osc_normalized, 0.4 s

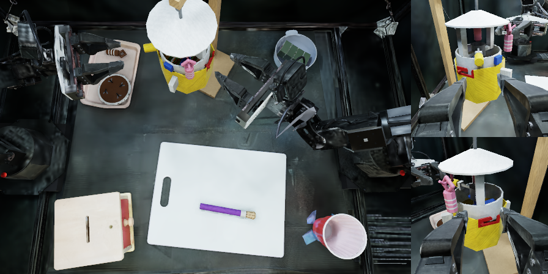R 137 -49 267, 65 76 -1, 76 -65 1, 40. L 176 177 250, 20 -98 4, -98 -20 -1, 39. Camera -117 2 721, 24 -2 -97, -1 -100 1

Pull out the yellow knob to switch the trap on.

[0.000, 0.001, 0.000, 0.000, 0.000, 0.000, -0.21, 0.000, 0.000, 0.000, 0.000, 0.000, 0.000, -0.19]
